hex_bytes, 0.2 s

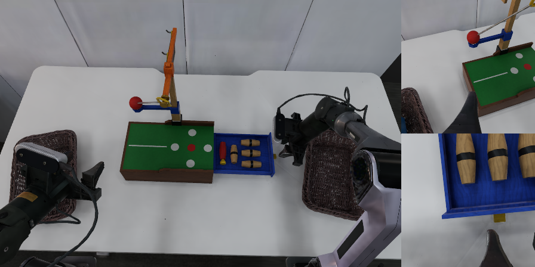R 259 784 379, -28 96 2, 13 1 99, 39. L -248 564 237, 27 53 80, 95 0 -32, 69. Camera 884, 1 88 48, 100 -1 0

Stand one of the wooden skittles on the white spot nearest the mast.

8367E180A80F824AF69988008008008008008004A7
